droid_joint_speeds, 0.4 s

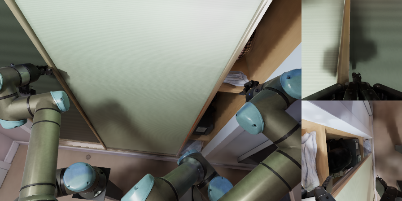R joints 43 -131 110 -83 -75 -129, 317 -341 923, 34 0 -94, -94 9 -34, 79. L joints 109 -117 124 -145 -104 13, 411 508 921, 76 1 -64, 0 100 1, 0. Camera -97 2 1578, 51 3 -86, 10 -99 2

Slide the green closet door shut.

[0.00, 0.00, 0.00, 0.00, 0.00, 0.00, 0.10, -0.23, -0.12, 0.06, 0.03, 0.17, -0.15, 1.00]
